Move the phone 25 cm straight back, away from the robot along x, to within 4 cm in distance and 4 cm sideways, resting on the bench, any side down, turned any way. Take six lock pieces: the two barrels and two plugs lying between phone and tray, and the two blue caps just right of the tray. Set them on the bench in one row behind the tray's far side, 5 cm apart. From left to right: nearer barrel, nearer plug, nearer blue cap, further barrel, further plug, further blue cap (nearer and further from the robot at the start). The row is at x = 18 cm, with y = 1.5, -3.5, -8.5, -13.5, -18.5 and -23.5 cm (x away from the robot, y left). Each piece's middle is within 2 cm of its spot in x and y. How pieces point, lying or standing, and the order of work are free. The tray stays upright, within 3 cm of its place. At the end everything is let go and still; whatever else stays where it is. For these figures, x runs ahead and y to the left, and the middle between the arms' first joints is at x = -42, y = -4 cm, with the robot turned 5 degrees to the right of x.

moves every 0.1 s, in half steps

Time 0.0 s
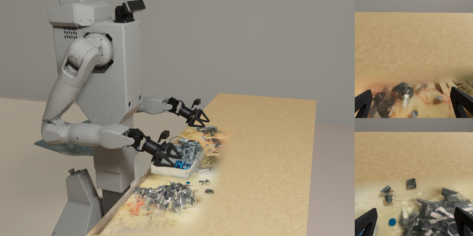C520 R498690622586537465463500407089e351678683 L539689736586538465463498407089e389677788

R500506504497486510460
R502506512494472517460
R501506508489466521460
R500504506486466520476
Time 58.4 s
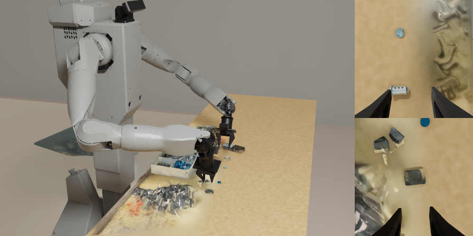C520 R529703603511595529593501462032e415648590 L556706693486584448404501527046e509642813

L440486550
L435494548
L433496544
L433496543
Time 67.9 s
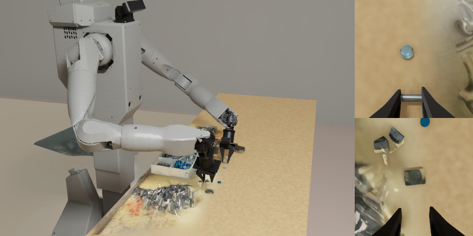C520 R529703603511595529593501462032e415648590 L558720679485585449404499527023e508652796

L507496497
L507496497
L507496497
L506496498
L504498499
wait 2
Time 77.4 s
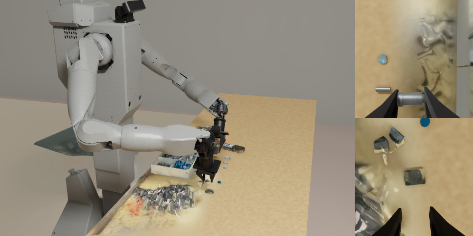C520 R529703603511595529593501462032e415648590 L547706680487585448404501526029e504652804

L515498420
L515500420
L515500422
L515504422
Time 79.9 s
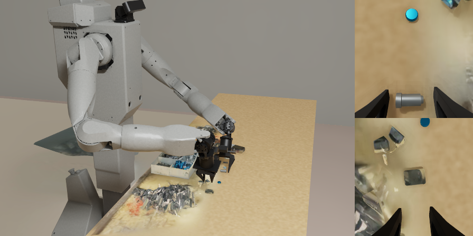C520 R529703603511595529593501462032e415648590 L552720655486585449404501527051e505658776

hold
hold
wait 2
L500474500
L500448500
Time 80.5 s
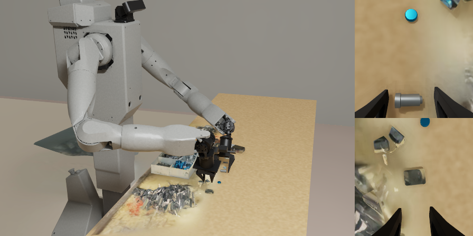C520 R529703603511595529593501462032e415648590 L550719655486585449404500527052e506658777

L498436518500500500495
L503434537497500499495
L504458567
L498480580
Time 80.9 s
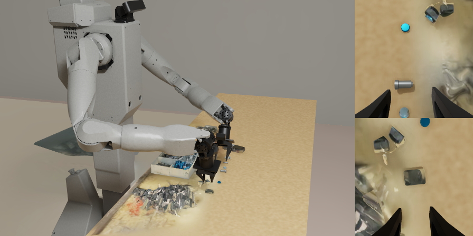C520 R529703603511595529593501462032e415648590 L550706660486584447404502528047e507656785

L489498585
L485502585
L482502584
L484498581
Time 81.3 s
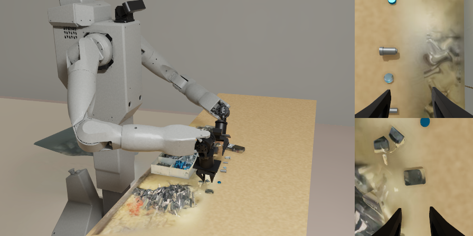C520 R529703603511595529593501462032e415648590 L546706675486584448404501527047e504654799

L488496581
L491496583
L486496582
L484498581
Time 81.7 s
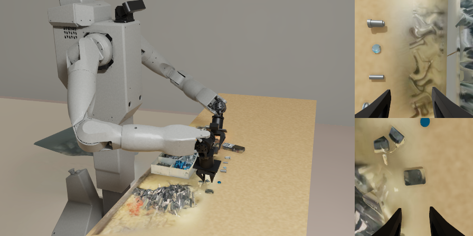C520 R529703603511595529593501462032e415648590 L544705690486584448404500527047e500651813

L477498579
L471498577
L458502569e461486566
L451502561e458488563
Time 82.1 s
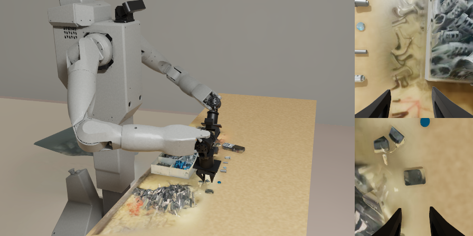C520 R529703603511595529593501462032e415648590 L538703703486584448404500527047e494648826

L437508549
L430508541
L424508537
L426508536
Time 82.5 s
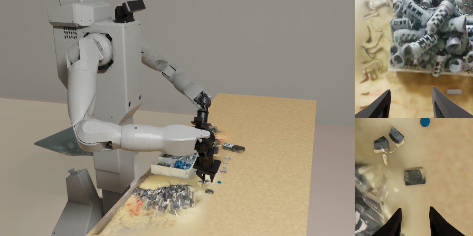C520 R529703603511595529593501462032e415648590 L525705710485584448404500528047e487646835

L428508536
L437508532
L455508523
L468516516
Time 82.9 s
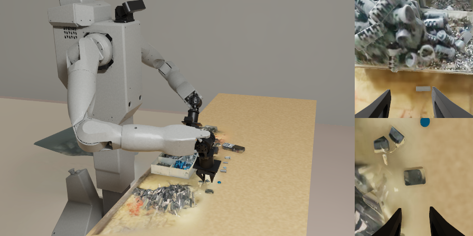C520 R529703603511595529593501462032e415648590 L514706714485584448404500528047e482644842

L475520514
L475520514
L475518512
L484512508
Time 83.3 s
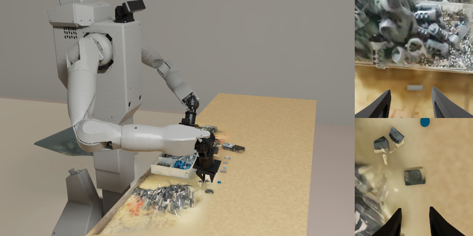C520 R529703603511595529593501462032e415648590 L511709716486584448404500527047e479643843

L493512505
L499514503
L501516502
L501516502
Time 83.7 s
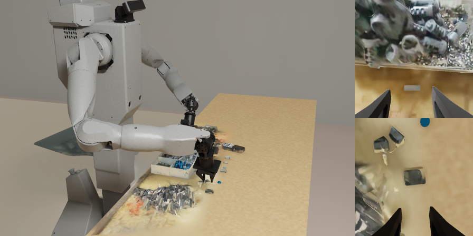C520 R529703603511595529593501462032e415648590 L510711717486585448404500527047e479644844

L499518503
L497512499
L497506499
hold
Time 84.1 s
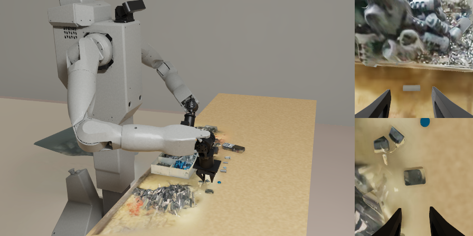C520 R529703603511595529593501462032e415648590 L510713717486585449404500527047e478644843

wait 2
L498510494
L496518491
L496516491
L498514494
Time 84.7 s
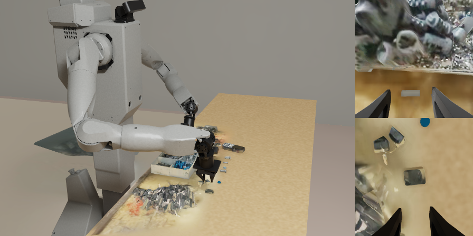C520 R529703603511595529593501462032e415648590 L509716716486585448404500527047e478646842

L501514497
L503516501
L497516499
L497516499
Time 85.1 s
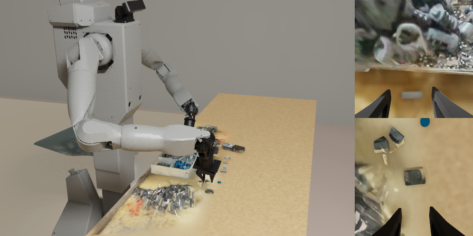C520 R529703603511595529593501462032e415648590 L510718716486585449404500527047e478647841

L499516498
L500510500
L500504500
hold
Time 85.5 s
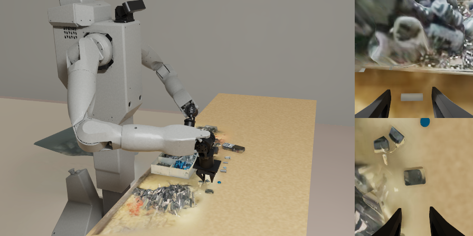C520 R529703603511595529593501462032e415648590 L510720716486585448404500527047e477647841

hold
hold
L500502500500500500469
L500500500500500500469
L500500500500500500482
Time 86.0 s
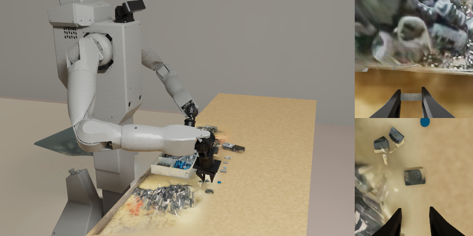C520 R529703603511595529593501462032e415648590 L510720715487584448404501527024e477647841

L498502501502500499493
L498500501500500500493
L497500499500500500493
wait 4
L498476501
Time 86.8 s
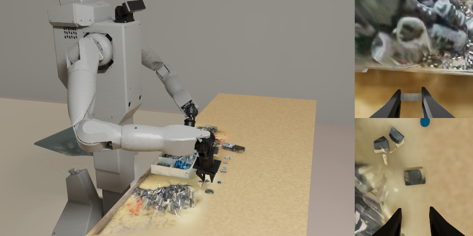C520 R529703603511595529593501462032e415648590 L510720715487585448404501527024e478647841

L500448500
L512430498
L531426497
L562440487
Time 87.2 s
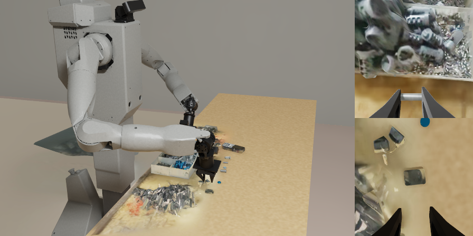C520 R529703603511595529593501462032e415648590 L510709714485584449404499528024e480645841

L574458481
L581476476
L581482471
L580486470
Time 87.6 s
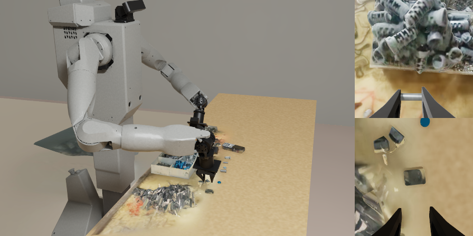C520 R529703603511595529593501462032e415648590 L523706711485585449404499527024e486646836

L581488471
L579488461
L573490455
L559492441
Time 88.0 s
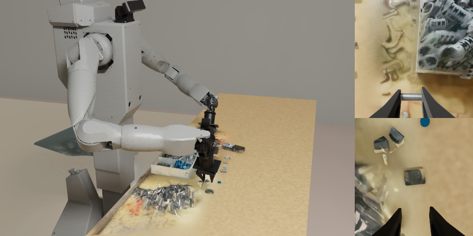C520 R529703603511595529593501462032e415648590 L537705704486585449403500526024e493648827

L549492432
L536494425
L525494420
L516496419e519528425
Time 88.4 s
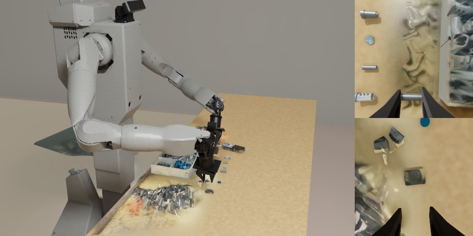C520 R529703603511595529593501462032e415648590 L543705691486585449404501527024e498653814

L515496420e515528426
L510498419
L510496419
L519492420
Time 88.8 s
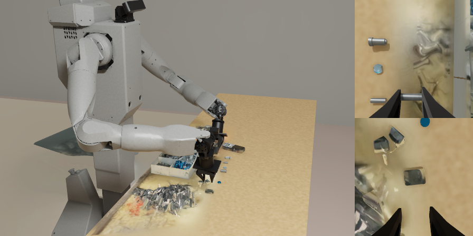C520 R529703603511595529593501462032e415648590 L544707677486585449404500527024e501657800

L518494418
L515496420
L513496420
L513496420
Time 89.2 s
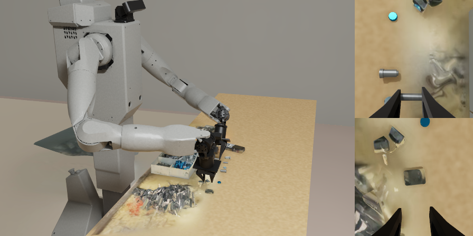C520 R529703603511595529593501462032e415648590 L545708662485585449404500527024e504659786

L515496420
L515500420
L514504424
L509502450
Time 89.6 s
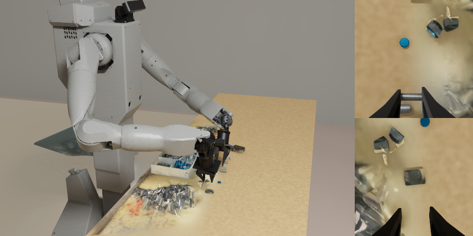C520 R529703603511595529593501462032e415648590 L547710648485585449404499527024e505659773

L509512467
L509524478
L513530482
L507520485
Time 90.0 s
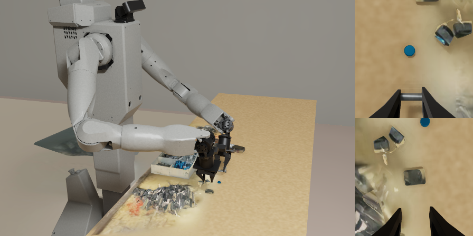C520 R529703603511595529593501462032e415648590 L548715645486585449404499526024e504660767

L504514488
L503514492
L504514499
L506514500
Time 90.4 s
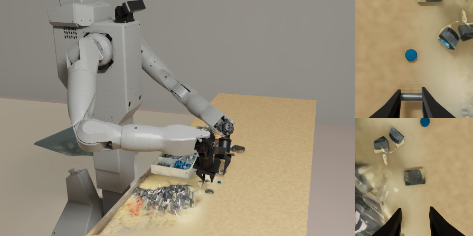C520 R529703603511595529593501462032e415648590 L548717643486585449404500527024e504660765

L504514500
L504514500
L502512499
L502506499
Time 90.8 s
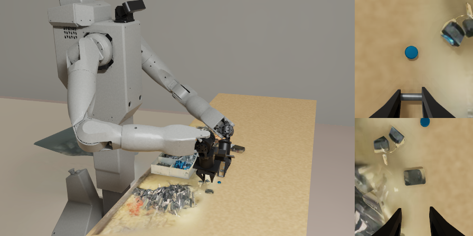C520 R529703603511595529593501462032e415648590 L548720643486585449404500527024e503661765

hold
L504498499
L506496500
L504496500
hold
L503500501500500500524
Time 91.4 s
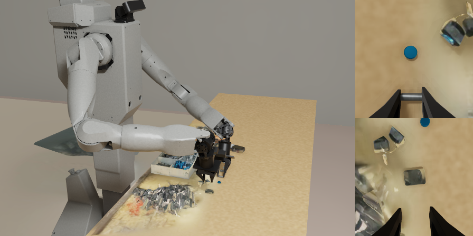C520 R529703603511595529593501462032e415648590 L548720643486585449404500527027e503661765

L503500501500500500524
L503500501500500500518
hold
hold
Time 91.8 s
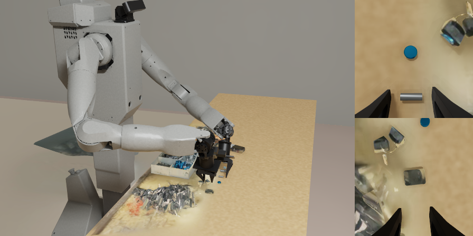C520 R529703603511595529593501462032e415648590 L548720643485585449404500527047e503661765

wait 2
L500474500
L500450500
L501428504
L506420511
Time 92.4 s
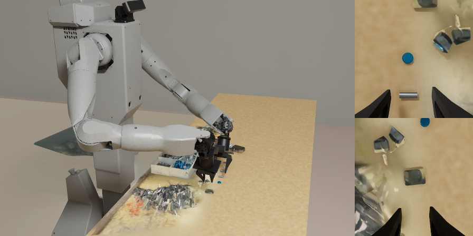C520 R529703603511595529593501462032e415648590 L547712643486585449404500527047e505659767

L512426527
L510434539
L508442548
L509446552
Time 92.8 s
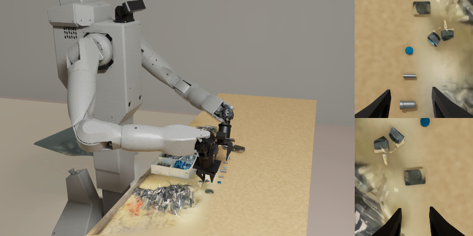C520 R529703603511595529593501462032e415648590 L548700649486585448404501527047e508656774

L509450557
L511448558
L508468538
L506488515
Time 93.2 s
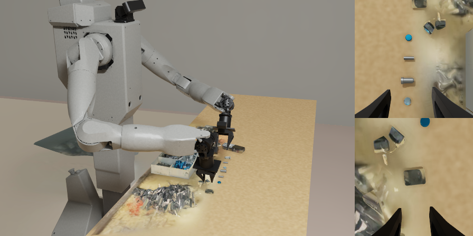C520 R529703603511595529593501462032e415648590 L551691658487585448404501527047e510653783

hold
L492498497
L492498497
L495498498
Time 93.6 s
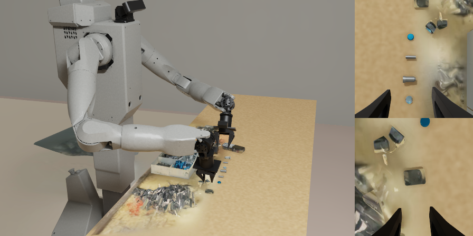C520 R529703603511595529593501462032e415648590 L551691658487585448404501526047e510653783

hold
hold
hold
hold
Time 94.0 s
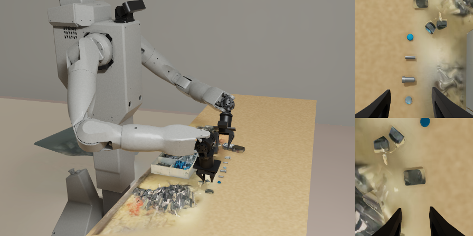C520 R529703603511595529593501462032e415648590 L551691658487585448404501526047e510653783

hold
hold
hold
hold
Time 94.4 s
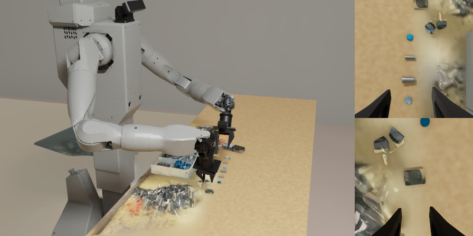C520 R529703603511595529593501462032e415648590 L551691658487585448404501526047e510653783

hold
hold
hold
hold
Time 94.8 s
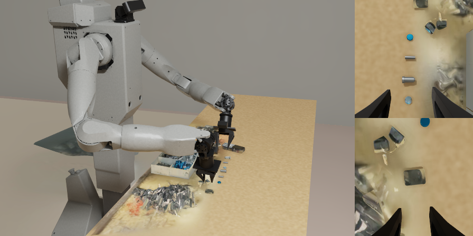C520 R529703603511595529593501462032e415648590 L551691658487585448404501526047e510653783

done
